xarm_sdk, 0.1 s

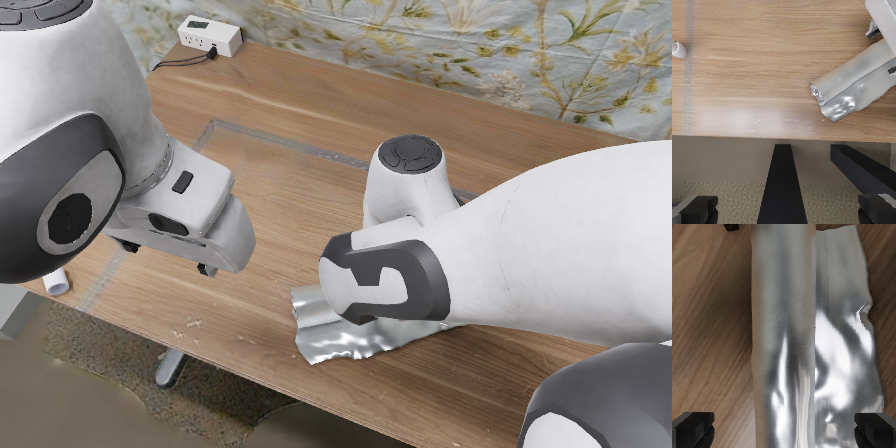R 504 37 83, 0 0 -100, -85 -53 0, 78. L 326 246 320, -2 -1 -100, 1 -100 1, 78. Camera 146 -5 773, 51 18 -84, 33 -94 0
right.set_servo_cartesian([504.2, 37.1, 82.7, -179.9, -0.1, -58.1])
right.set_gripper_position(847)
left.set_servo_cartesian([326.0, 246.0, 320.1, 179.5, 1.4, 0.8])
left.set_gripper_position(850)

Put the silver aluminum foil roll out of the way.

right.set_servo_cartesian([503.5, 38.0, 50.5, -180.0, 0.0, -58.3])
right.set_gripper_position(850)
